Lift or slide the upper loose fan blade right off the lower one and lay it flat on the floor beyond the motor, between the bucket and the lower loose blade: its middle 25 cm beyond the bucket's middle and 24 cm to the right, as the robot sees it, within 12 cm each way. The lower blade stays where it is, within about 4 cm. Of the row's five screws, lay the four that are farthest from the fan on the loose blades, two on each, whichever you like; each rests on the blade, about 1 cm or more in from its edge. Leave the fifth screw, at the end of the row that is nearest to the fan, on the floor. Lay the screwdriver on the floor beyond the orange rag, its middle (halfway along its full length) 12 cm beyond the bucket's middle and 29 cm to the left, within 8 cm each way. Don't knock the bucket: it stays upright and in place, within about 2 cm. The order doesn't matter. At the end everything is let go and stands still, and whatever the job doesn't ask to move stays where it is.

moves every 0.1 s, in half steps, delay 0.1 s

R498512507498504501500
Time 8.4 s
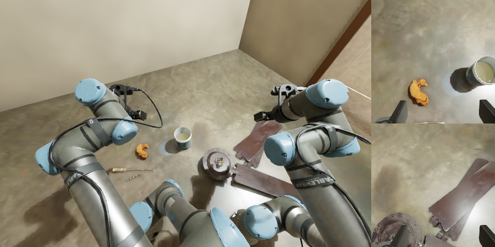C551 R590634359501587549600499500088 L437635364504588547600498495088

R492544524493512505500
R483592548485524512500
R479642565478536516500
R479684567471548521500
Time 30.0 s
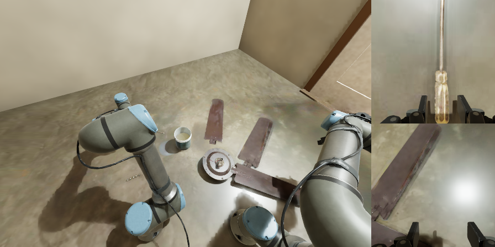C551 R671662343495592538600507496064 L398727417500600500504500400041

R541448402510498488500
R527462427507498489500
R515476454504500494500
R505490479
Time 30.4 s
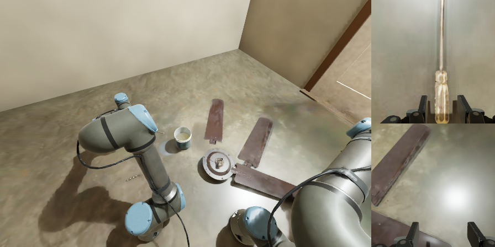C551 R678653326500590543600501498064 L398727417500600500504500400041

R502496495
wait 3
L495492487
L482472456500492500500
L466444406500484500500
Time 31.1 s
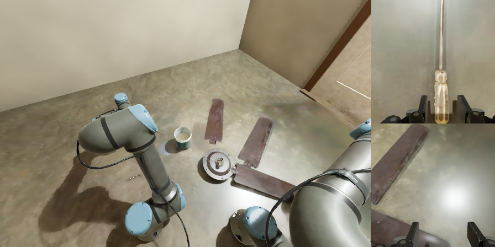C551 R678652324501590544600500497064 L398726416500600499504499400041

L457422358500476500500
L462416323502474499500
L472420299502470499500
L491434293500468500500
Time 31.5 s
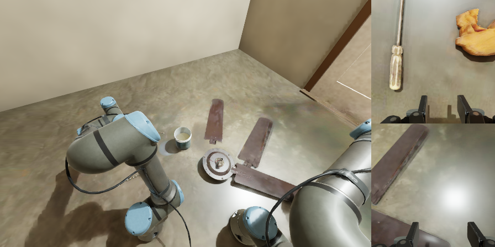C551 R678652324501590544600500497064 L391714390500600500518500402041

L512452298500466500500
L528472318501468502500
L536488347501472502500
L533500386500480500500
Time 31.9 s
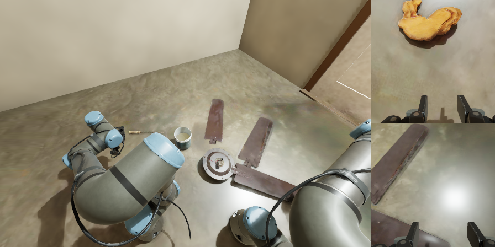C551 R678652324501590544600500497064 L392706359500600500536500407041

L524504430500488500500
L512504468
L504500492
L499500498
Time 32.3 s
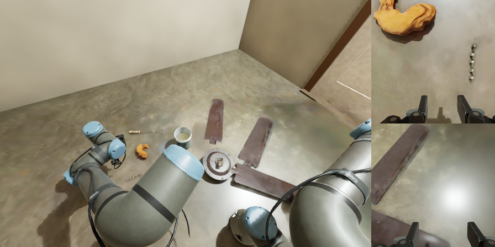C551 R678652324501590544600500497064 L397706344500600500544500410041

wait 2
L500518487
L503560461500496500500
L512608426
L527634405500492500500
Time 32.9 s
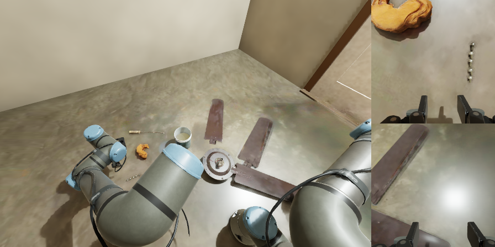C551 R678652324501590544600500497064 L397712339500600500545500411041

L539624407
L536586434
L518540468
L504510492
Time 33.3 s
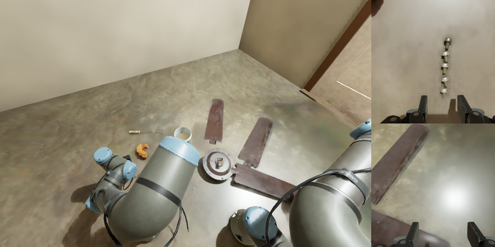C551 R678652324501590544600500497064 L403732325500600500548500412041

hold
hold
hold
L500508500500502500484
L500516500500504500484
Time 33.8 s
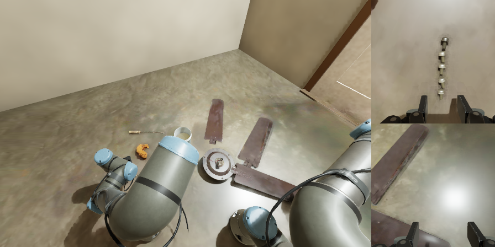C551 R678652324501590544600500497064 L403732325500600500548500412041

L502518499500504500484
L502516499
L501516497
L501514497
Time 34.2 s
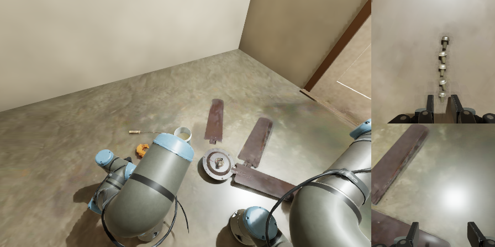C551 R678652324501590544600500497064 L403735325500600500546500411025

L502512499
L502508499
L502508499
L502506499
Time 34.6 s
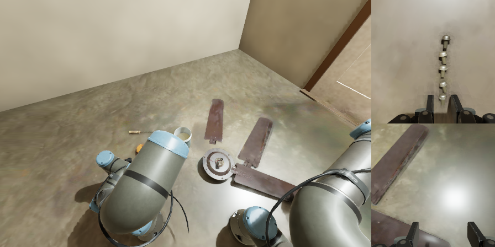C551 R678652324501590544600500497064 L403737325500600500546500411025

L502504499500500500476
L504502499500500500476
L504500499500500500476
L502500499499500498492
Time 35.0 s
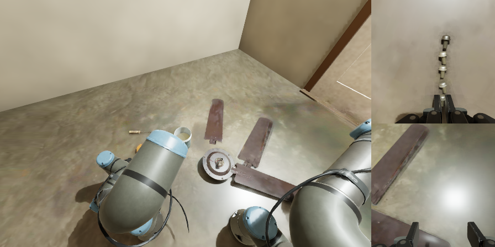C551 R678652324501590544600500497064 L403737324500600500546501411009

L502502499499500498492
L502502499500500500492
hold
hold
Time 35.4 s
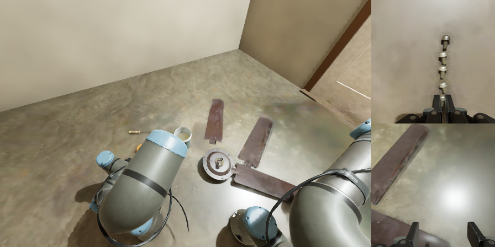C551 R678652324501590544600500497064 L403737324500600500546500411009

hold
hold
L502490499
L502478499
L500466500
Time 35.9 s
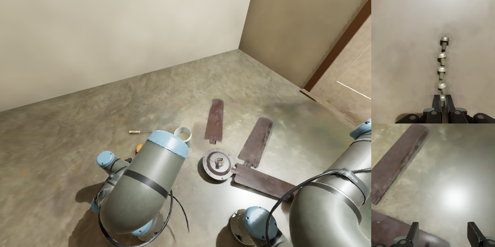C551 R678652324501590544600500497064 L403737324500600500546500411009

L498466501
L496478501
L498490501
hold
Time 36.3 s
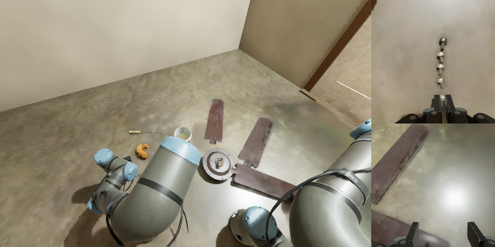C551 R678652324501590544600500497064 L403732324500600500546500411009

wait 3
L499498504
L504490518
L511480536
L520470556
L532460571
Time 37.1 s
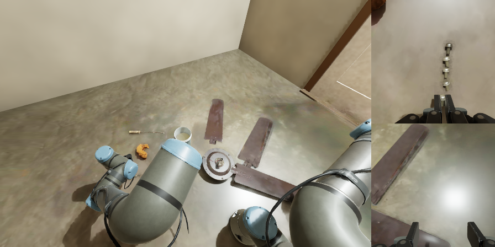C551 R678652324501590544600500497064 L404729328500600500546500411009

L546452587499502498492
L565442598
L584436608
L607428608
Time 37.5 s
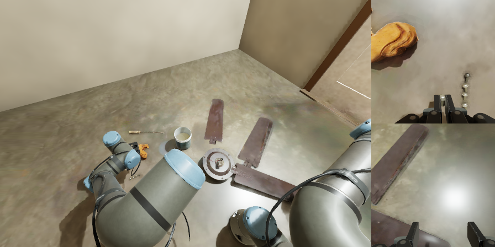C551 R678652324501590544600500497064 L414720344501600500546500411009

L628424607
L648420598501502497492
L667416586
L682414568
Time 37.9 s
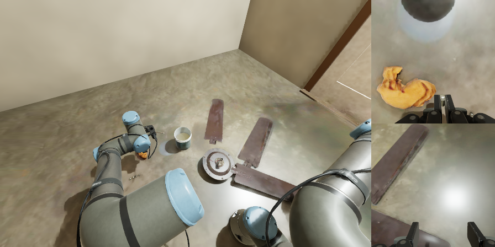C551 R678652324501590544600500497064 L437706363501600500545500411009

L690416549
L690418527
L688422509
L678426491498502501492
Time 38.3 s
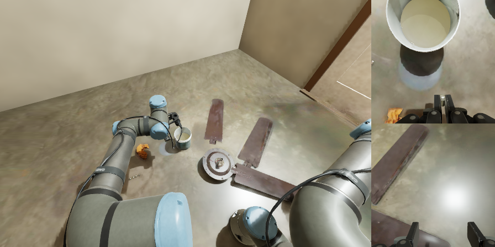C551 R678652324501590544600500497064 L471691371502600501545500411009

L660436478
L639444471
L614454469
L583464472
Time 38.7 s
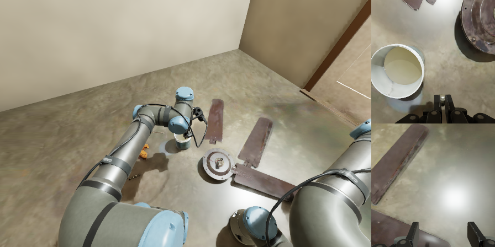C551 R678652324501590544600500497064 L499679367501600500544499410009

L551478482
L523492492
L506498498
hold
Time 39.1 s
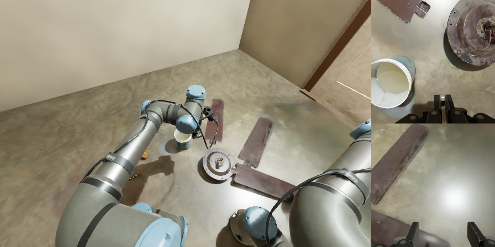C551 R678652324501590544600500497064 L508676364501600500544499410009

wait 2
L507500508
L528500526
L563502552
L599508575500502500492
L635520592
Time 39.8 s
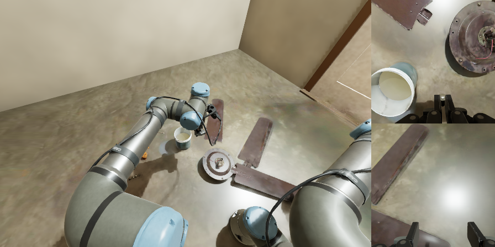C551 R678652324501590544600500497064 L515676370501600500544499410009

L667538599
L700558596501502502492
L723584581
L739606561
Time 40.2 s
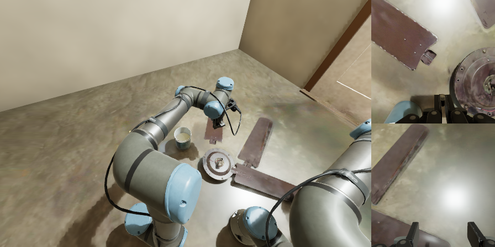C551 R678652324501590544600500497064 L541681385501600500543499410009

L743628536
L737640510500502500492
L722648486
L695642468
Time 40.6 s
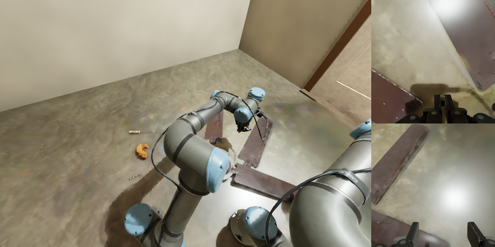C551 R678652324501590544600500497064 L589705393500600500542500409009

L661630457
L617602460
L573566472500502500492
L532532488
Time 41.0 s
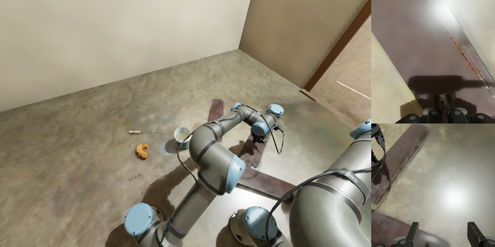C551 R678652324501590544600500497064 L616726386500600500542500409009

L509510497
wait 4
L500510500
L500518500
L498522501
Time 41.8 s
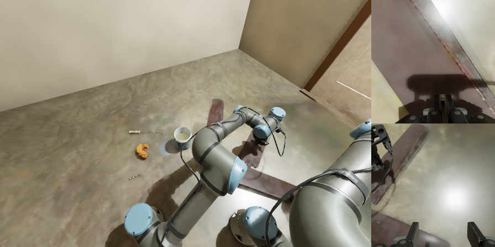C551 R678652324501590544600500497064 L619729385500600500541500409009

L497522499
L497520499
L497516499
L497512499
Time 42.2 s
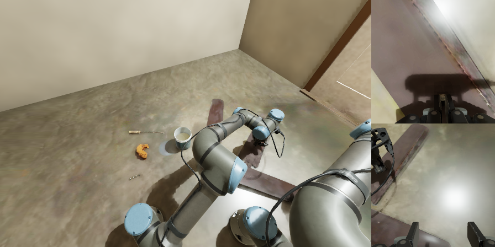C551 R678652324501590544600500497064 L619733385501600500541500409009

L497508499
L497508499501500502516
L497506499501500502516
L499504498498500501516
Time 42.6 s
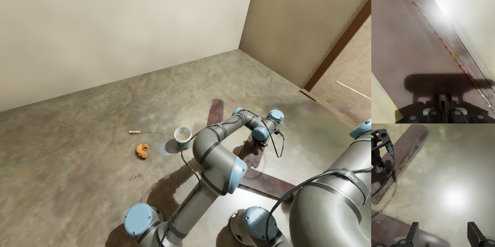C551 R678652324501590544600500497064 L619734385500600500541500409009

L500500500498500501506
L500490500
L496482501
L498472501
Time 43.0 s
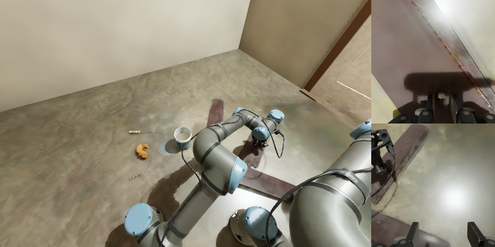C551 R678652324501590544600500497064 L619734385500600500541500409024

L500464500
L501472502
L498486501
L500494500
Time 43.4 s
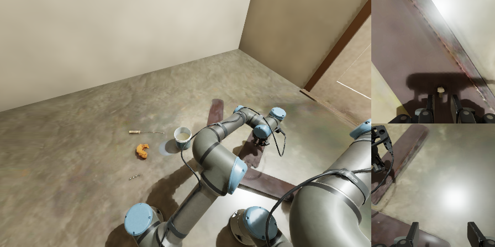C551 R678652324501590544600500497064 L619730385500600500541500409024

L498496501
L498496501
L498496501
L500496500
L500496500
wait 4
L484486510
L441458538
L377418572500496500500
L311382594
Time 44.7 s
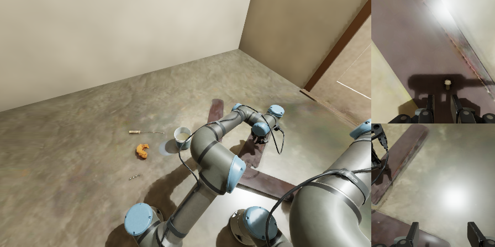C551 R678652324501590544600500497064 L613725389500600500541500409024

L258356596499494498500
L329404557
L309404543499496498500
L277398525500496500500
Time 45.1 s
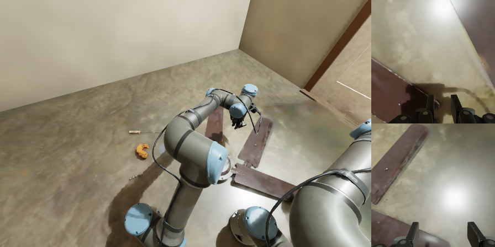C551 R678652324501590544600500497064 L578704403501600500544499410024

L297408520
L307420495500496500500
L297430473500496500500
L240412451500494500500
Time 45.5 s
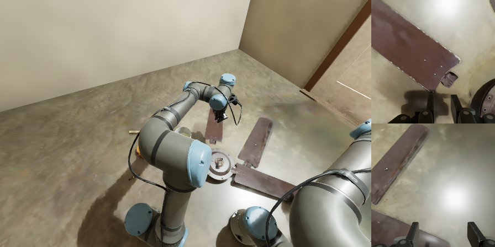C551 R678652324501590544600500497064 L541688406501600500546500411024

L290438437500494500500
L345460441
L406480457
L461494480
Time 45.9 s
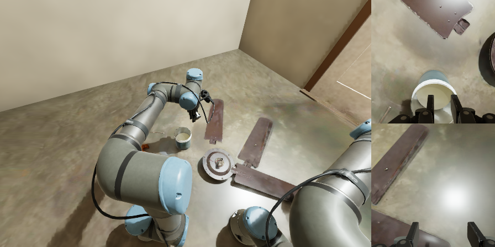C551 R678652324501590544600500497064 L505676396501600500549500413024

L492502495
hold
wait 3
L489506500
L458516502
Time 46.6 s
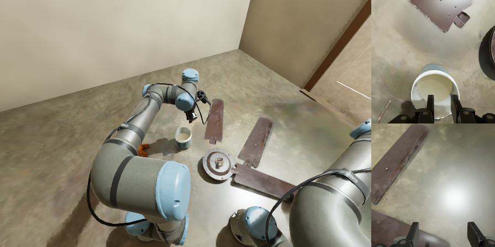C551 R678652324501590544600500497064 L502676394501600500549500413024

L412528504500498500500
L367542501
L328556490502496499500
L303568471
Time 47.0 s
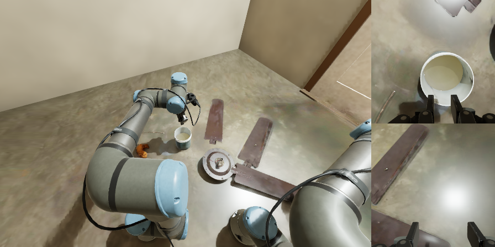C551 R678652324501590544600500497064 L485682394501600500550499413024

L286578448502496499500
L283586423500496500500
L289592397
L305594372500496500500
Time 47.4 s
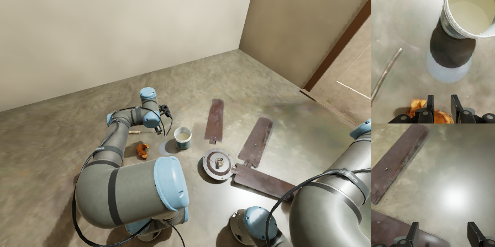C551 R678652324501590544600500497064 L452694386501600500551500414024

L326596354500494500500
L356594343501494502500
L388592343
L420586348501496502500
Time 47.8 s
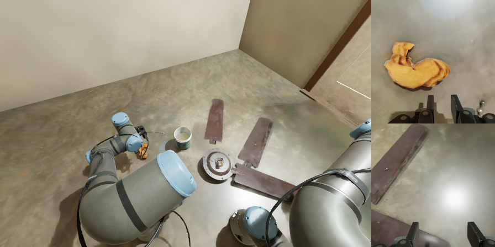C551 R678652324501590544600500497064 L420712361501600500554499416024

L446578362
L468568382
L482556402500498500500
L491542429
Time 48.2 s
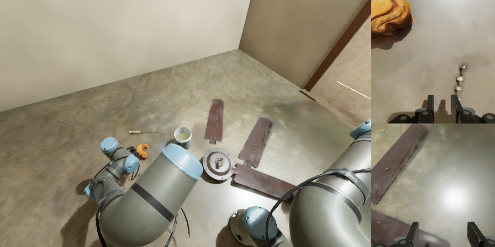C551 R678652324501590544600500497064 L408728333500600500556499417024

L498524458
L498510484
hold
hold
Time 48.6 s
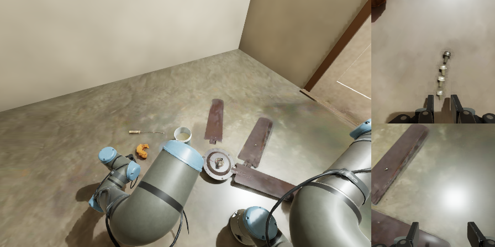C551 R678652324501590544600500497064 L407732326501600500556499417024

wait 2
L500508500501492502500
L499516498501486502500
L501518497500488500500
L501516497
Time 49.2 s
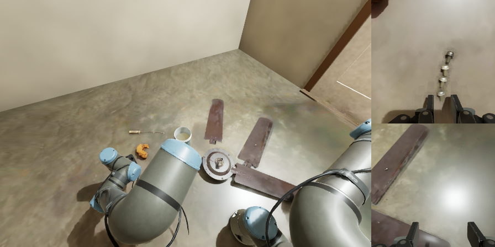C551 R678652324501590544600500497064 L407734326500600500560500420024

L500514500
L500512500
L500510500
L500508500
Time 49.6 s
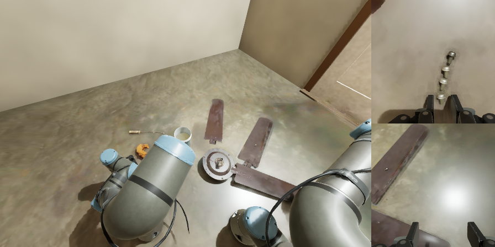C551 R678652324501590544600500497064 L407736326500600500561500421024

L500508500
L500504500
L502502499500500500476
L500500500500500500476
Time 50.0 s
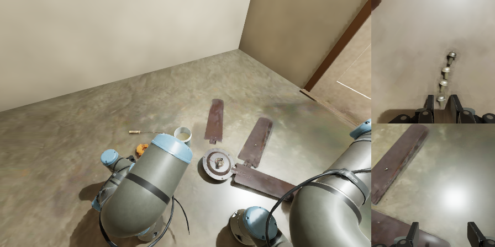C551 R678652324501590544600500497064 L407737326500600500561500421024

L500500500500500500477
L500500500500500500492
L500500500500500500492
L500500500500500500492
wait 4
L500488500
L500476500
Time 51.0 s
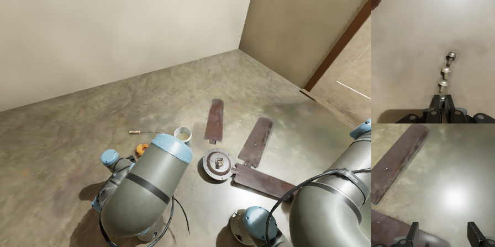C551 R678652324501590544600500497064 L407737326500600500561500421009

L498466501
L496466501
L498478501
L499490503
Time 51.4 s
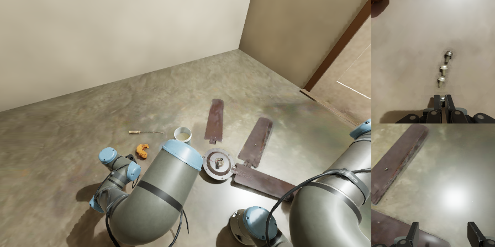C551 R678652324501590544600500497064 L407732326500600500561500421009

hold
hold
hold
hold
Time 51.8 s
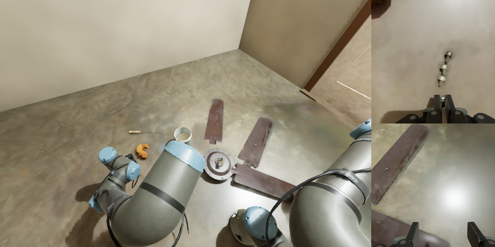C551 R678652324501590544600500497064 L407732326500600500561500421009

L499496504
L509490518
L522480537
L539468556500502500492
L555458570
L576448581500504500492
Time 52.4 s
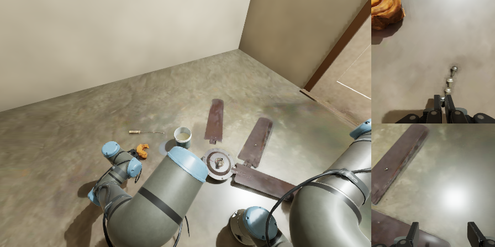C551 R678652324501590544600500497064 L412728333500600500561500421009

L595442587500504500492
L616434586499506498492
L635430579499506498492
L650426569499506498492
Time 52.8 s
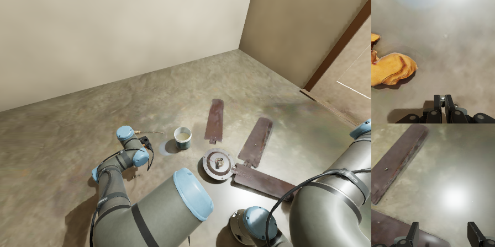C551 R678652324501590544600500497064 L430717349501600500559500419009

L661426552
L666426536500504500492
L664428518500504500492
L654432502500506500492
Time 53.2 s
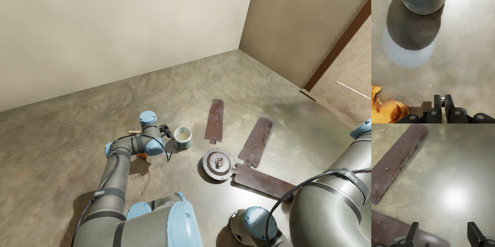C551 R678652324501590544600500497064 L459703358501600500556499417009

L636440489
L613450483
L585464482500502500492
L553478487
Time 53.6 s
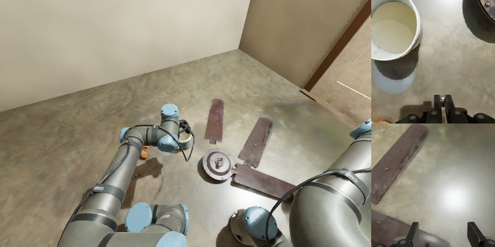C551 R678652324501590544600500497064 L482693356501600500554500416009

L523490494
L506498498
hold
hold
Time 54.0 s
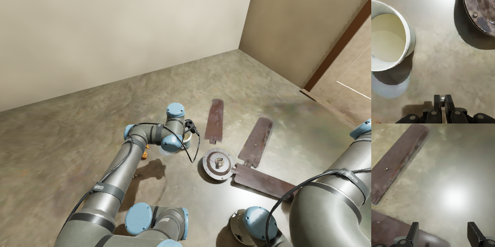C551 R678652324501590544600500497064 L487691355501600500554500416009

hold
L504498505
L520494520
L546488545500502500492
L576486568498504501492
L603488586500506500492
L635496596500506500492
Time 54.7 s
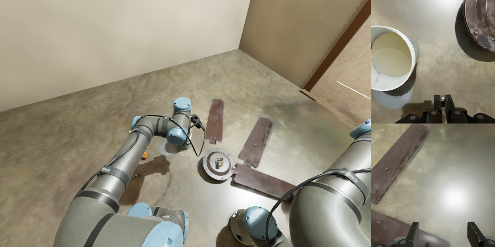C551 R678652324501590544600500497064 L494689362501600500553499415009

L665510598500506500492
L696528595500508500492
L721548582500508500492
L741566560500508500492
